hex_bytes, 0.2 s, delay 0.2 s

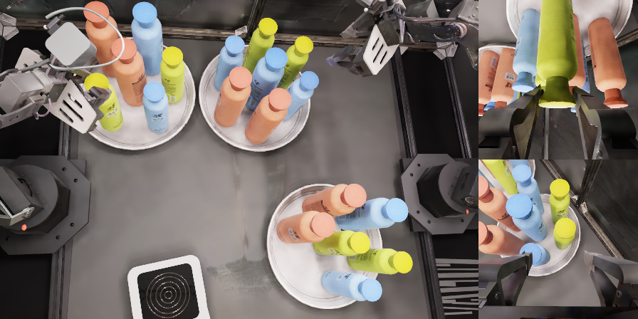R 297 588 377, -48 83 29, 52 0 85, 65. L -143 622 279, 45 73 52, -74 -1 67, 33. Camera 846, 17 96 24, 99 -17 0

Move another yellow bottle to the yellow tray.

80080080080080080001E8018027FB8017F07FDFFF
